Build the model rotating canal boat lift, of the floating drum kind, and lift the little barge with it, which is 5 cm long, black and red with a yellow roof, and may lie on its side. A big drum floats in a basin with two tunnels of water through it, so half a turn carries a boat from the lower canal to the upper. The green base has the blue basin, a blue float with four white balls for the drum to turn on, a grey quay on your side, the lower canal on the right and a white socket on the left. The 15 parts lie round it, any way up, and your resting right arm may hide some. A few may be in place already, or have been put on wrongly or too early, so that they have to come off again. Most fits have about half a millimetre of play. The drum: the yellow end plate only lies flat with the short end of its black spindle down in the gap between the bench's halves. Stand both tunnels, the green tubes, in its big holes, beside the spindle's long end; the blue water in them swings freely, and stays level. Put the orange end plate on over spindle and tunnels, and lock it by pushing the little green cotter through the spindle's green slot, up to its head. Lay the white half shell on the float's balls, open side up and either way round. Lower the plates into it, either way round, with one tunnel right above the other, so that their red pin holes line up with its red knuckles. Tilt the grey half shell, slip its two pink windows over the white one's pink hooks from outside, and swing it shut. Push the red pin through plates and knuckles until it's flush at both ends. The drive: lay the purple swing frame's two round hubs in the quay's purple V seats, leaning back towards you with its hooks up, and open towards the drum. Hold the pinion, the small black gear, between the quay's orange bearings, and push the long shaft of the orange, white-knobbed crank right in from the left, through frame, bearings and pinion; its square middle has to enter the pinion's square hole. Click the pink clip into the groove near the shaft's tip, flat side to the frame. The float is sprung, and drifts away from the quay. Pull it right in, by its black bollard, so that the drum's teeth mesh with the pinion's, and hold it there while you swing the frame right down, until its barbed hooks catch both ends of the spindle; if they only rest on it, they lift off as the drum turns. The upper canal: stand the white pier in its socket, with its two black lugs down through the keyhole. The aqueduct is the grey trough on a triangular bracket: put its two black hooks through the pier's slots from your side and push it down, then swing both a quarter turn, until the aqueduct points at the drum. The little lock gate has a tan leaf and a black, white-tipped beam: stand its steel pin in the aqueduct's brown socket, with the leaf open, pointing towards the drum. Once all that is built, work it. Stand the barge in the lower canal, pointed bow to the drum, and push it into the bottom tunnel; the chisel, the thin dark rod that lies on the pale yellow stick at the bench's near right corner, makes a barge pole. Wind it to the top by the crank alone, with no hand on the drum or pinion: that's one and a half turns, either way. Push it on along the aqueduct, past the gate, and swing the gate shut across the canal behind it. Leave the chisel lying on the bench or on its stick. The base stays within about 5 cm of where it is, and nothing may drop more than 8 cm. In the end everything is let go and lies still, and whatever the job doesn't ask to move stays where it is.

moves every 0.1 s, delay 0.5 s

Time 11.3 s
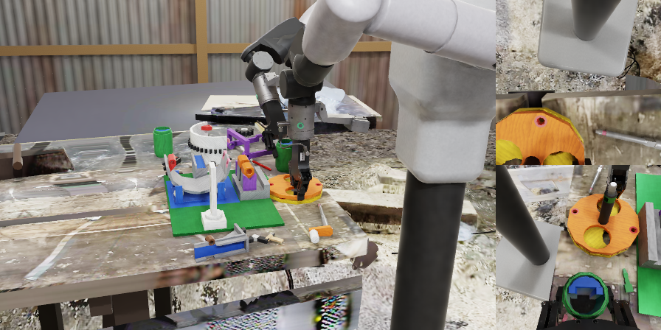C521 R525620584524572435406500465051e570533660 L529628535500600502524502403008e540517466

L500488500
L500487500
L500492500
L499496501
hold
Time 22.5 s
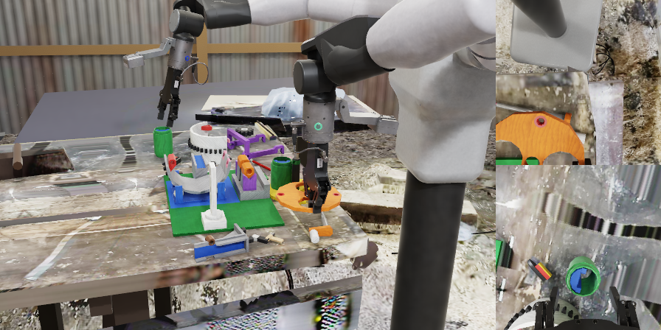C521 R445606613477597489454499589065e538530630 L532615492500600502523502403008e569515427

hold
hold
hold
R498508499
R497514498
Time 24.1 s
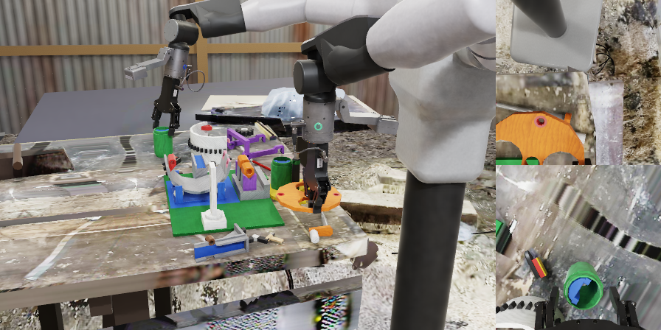C521 R443612613480597486434498575065e534533624 L532615492500600502523502403008e569515427

R500501500500500500460
R500501500500500500460
R501501500500500500460
R501501500500500500460
hold
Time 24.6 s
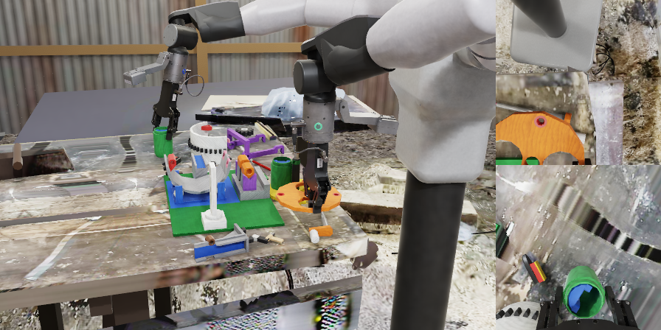C521 R443615612480597485434498575052e534534623 L532615492500600502523502403008e569515427

hold
hold
hold
R500489500
R500476499
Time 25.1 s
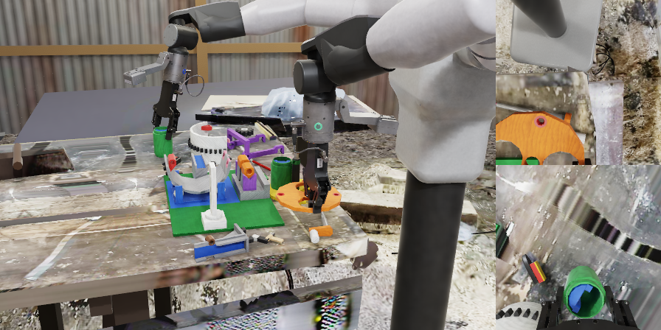C521 R443615612479597485434497575051e534534623 L532615492500600502523502403008e569515427

R496461486500492502490
R493454473500484503490
R501454461501480503490
R509456458502480504490
R516465462501483503490
R517474470500487502490
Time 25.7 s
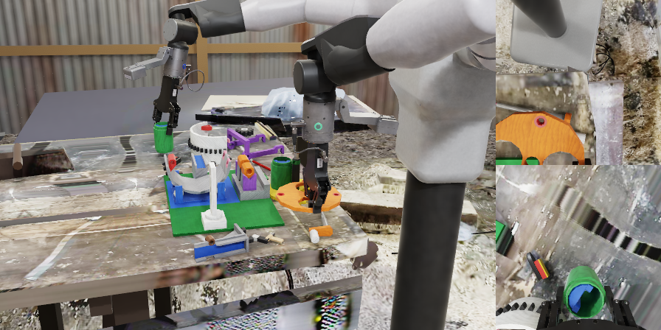C521 R443610611480597485433498574051e534531623 L532615492500600502523502403008e569515427

R517479474500489502490
R511485482500493502490
R514486481501493501490
R519486477501491501490
R522484472501489501490
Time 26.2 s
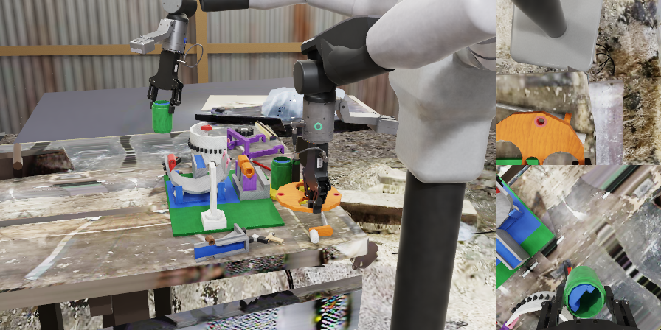C521 R447591593482596480414494550051e536519623 L532615492500600502523502403008e569515427

R514488482500493501490
R516490482500493501490
R522491478500492501490
R526489473501490501490
R518491481500493501490
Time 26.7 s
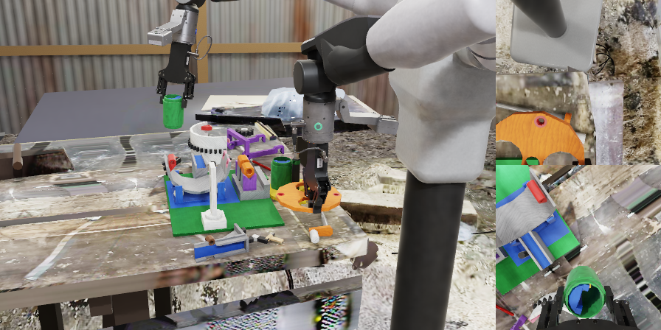C521 R456585582484596479407492536051e539514626 L532615492500600502523502403008e569515427

R518493482500493501490
R523494480501492501490
R528493475501491501490
R519494482500493501490
R520495483500493500490
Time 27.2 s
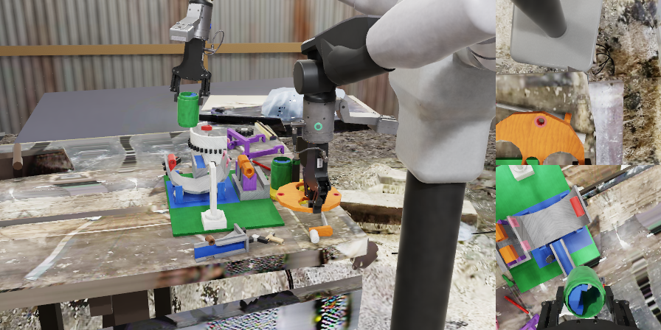C521 R466581572486597478403491523051e542509628 L532615492500600502523502403008e569515427

R524497481500492500490
R529497476500491500490
R521497483500493501490
R521499484501493501490
R526501482501492500490
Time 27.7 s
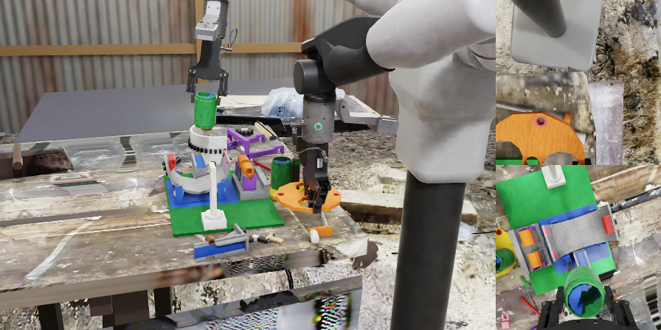C521 R477580562489597477401491510051e544507629 L532615492500600502523502403008e569515427

R531501479501490499490
R522500485500493500490
R522502486500493500490
R527505484500491500490
R533506481501489499490
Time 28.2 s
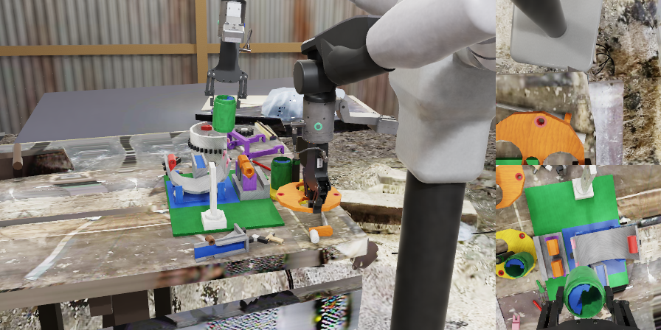C521 R489580554492597477400491498051e545505630 L532615492500600502523502403008e569515427

R523505486501492499490
R523507488500492499490
R528510487500490499490
R534512486500489498490
R523509490500492499490e495508498
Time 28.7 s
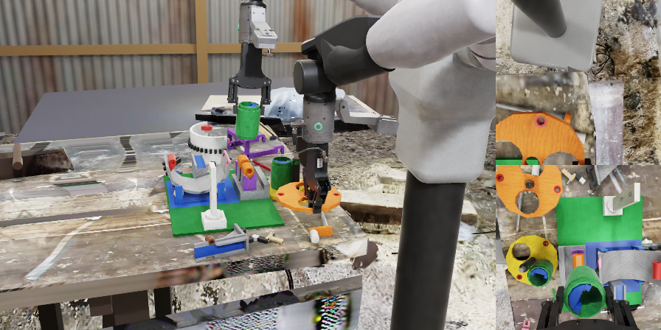C521 R502581546496597477402492483051e545505629 L532615492500600502523502403008e569515427

R523512493500491499490e494511499
R528516493500489498490
R533520493501487497490
R522513495501491499490
R520517500500491498490
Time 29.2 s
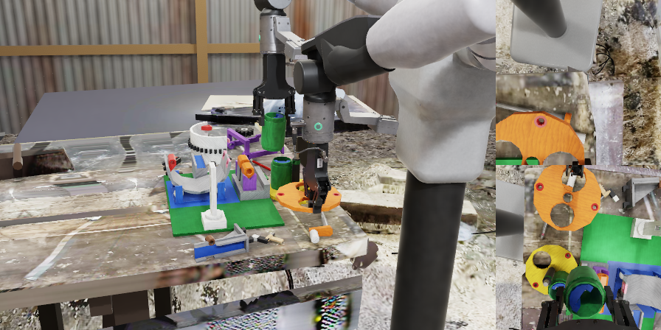C521 R515586540501598478405494468051e543506627 L532615492500600502523502403008e569515427

R521523504500488498490
R524527507501487497490
R518525511500488497490e497515505
R512523513500489498490e499515508
R509520513500492497490
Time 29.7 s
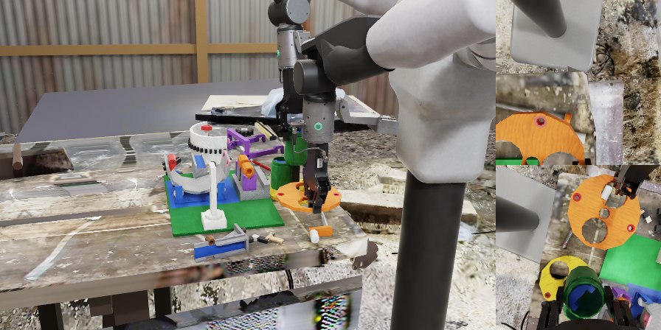C521 R527593537508598479412497452051e541510626 L532615492500600502523502403008e569515427

R508515511500493497490
R505512509500495498490
R504509506500496499490
R501507504
R498507503
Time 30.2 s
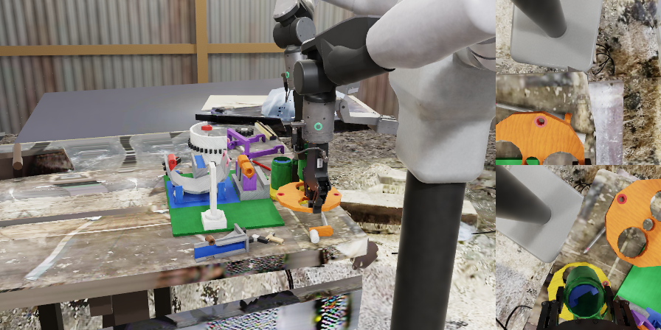C521 R535604541514597481423499436051e540514628 L532615492500600502523502403008e569515427

R497507502
R496506502
R496506502
R496506502
R497504501
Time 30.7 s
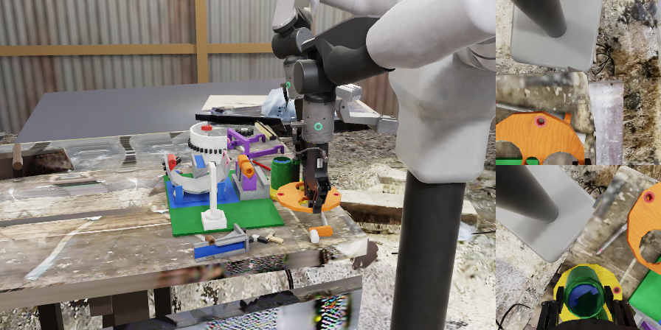C521 R537610545518597483429501430051e540517629 L532615492500600502523502403008e569515427

R498502500
R498501500
hold
hold
hold
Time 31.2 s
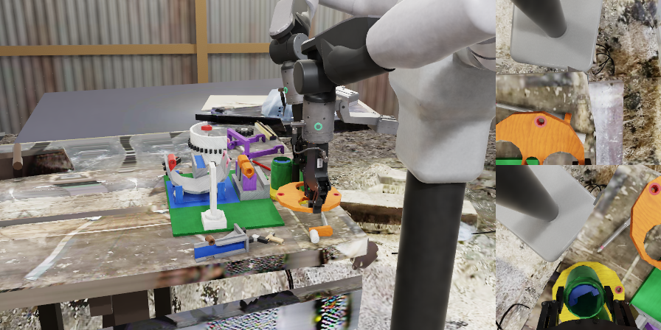C521 R536613546518597483429501430051e539518629 L532615492500600502523502403008e569515427

hold
hold
hold
hold
hold
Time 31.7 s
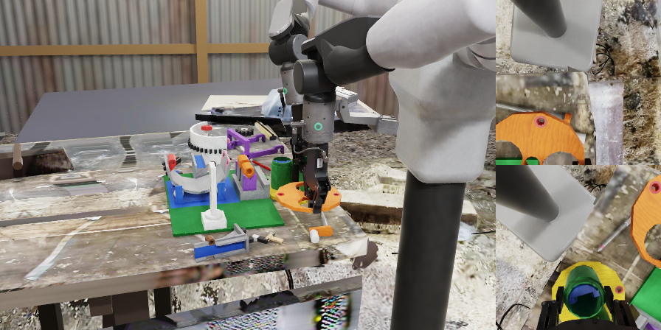C521 R536613546518597483429501430051e539519629 L532615492500600502523502403008e569515427

hold
hold
hold
hold
hold
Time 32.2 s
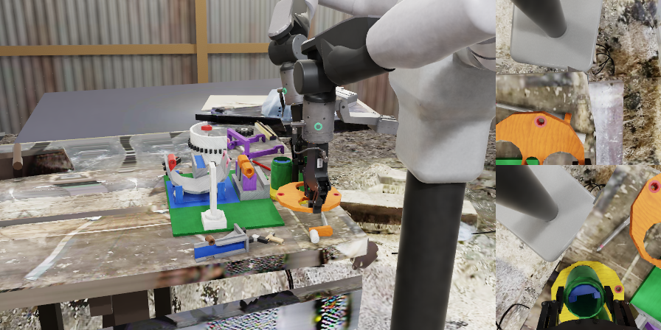C521 R536613546518597483429501430051e539519629 L532615492500600502523502403008e569515427

hold
hold
hold
hold
hold
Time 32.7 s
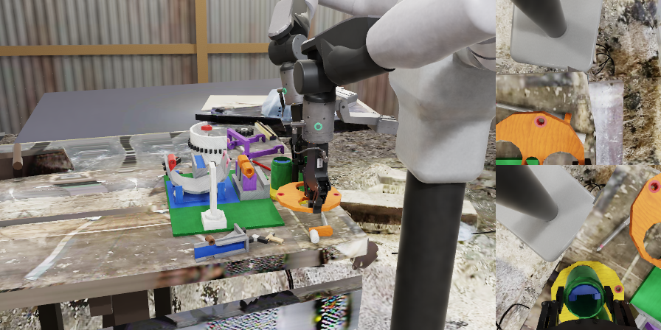C521 R536613546518597483429501430051e539519629 L532615492500600502523503403008e569515427

R500502499
R499505499
R500505500501499500490
R500505500
R500505500
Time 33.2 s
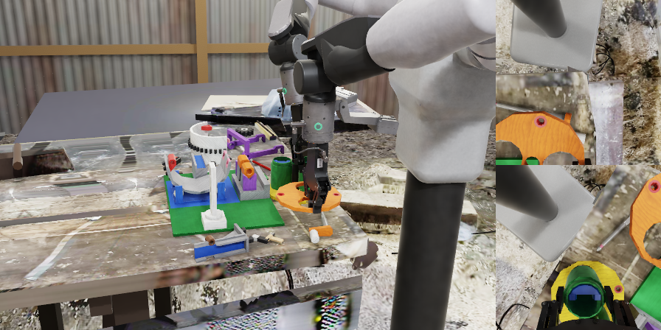C521 R536613546518597483429501430051e539519629 L532615492500600502523503403008e569515427

R501504501
R500504501
R500504500
R500503500
R500503501
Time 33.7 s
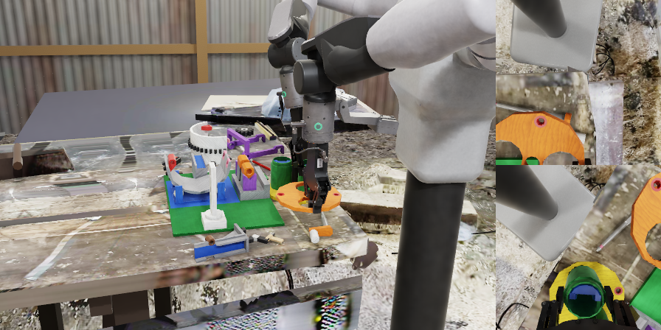C521 R535615545518597483430501429051e539519628 L532615492500600502523503403008e569515427

R500504501
R500504500
R500503500
R500503501
R500503501
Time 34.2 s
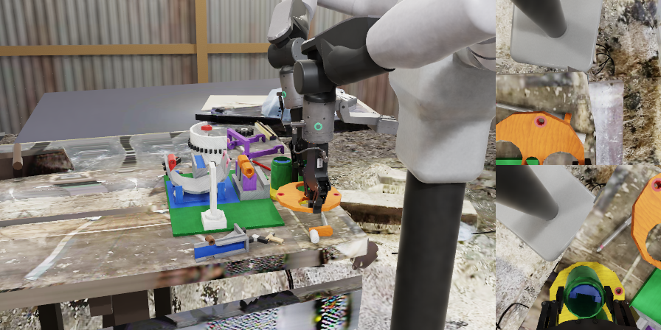C521 R535615545518597483430501429051e539519628 L532615492500600502523503403008e569515427

R500504500
R500504500
R500503500
R500503501
R500503501
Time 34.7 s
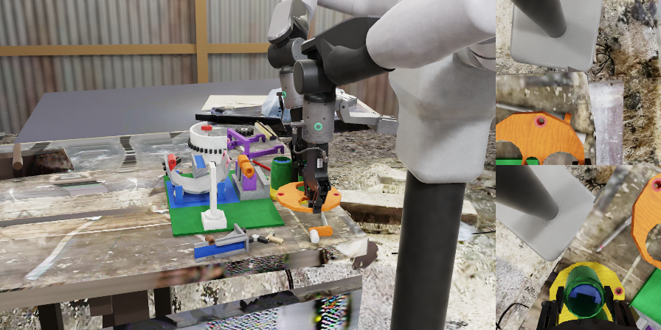C521 R535615545518597483430501429051e539519628 L532615492500600502523503403008e569515427

R500503500
R500504500
R500504501
R500503501
R500503500
R500503500
R500499501
R500495501
R500495501
R501497500
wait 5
